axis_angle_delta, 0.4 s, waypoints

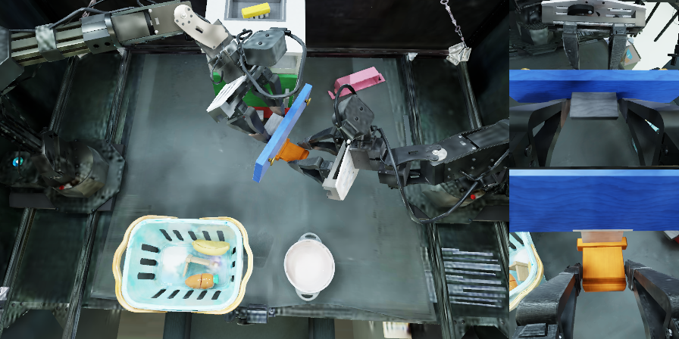R -25 -67 259, 30 81 -51, 88 -44 -18, 40. L 10 -18 302, -47 -65 -60, -87 44 22, 50. Camera -244 3 777, 34 2 -94, 3 -100 -1

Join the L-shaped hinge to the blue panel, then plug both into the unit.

right position: 0.4 0.2 1.8; rotation: 0.94 -0.25 -0.22 1.2; gripper: 0.0
left rotation: 0.95 -0.29 -0.12 0.4; gripper: 0.8
